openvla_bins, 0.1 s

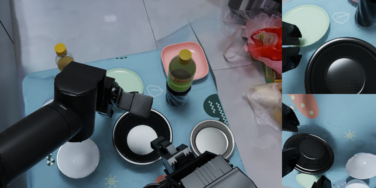R 52 153 840, -26 2 97, -47 -88 -11, 34. L -83 28 957, 8 17 98, -28 95 -15, 4. Camera 921, 0 -42 -91

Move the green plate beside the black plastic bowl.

128 128 128 128 128 128 108 128 128 128 128 128 128 0
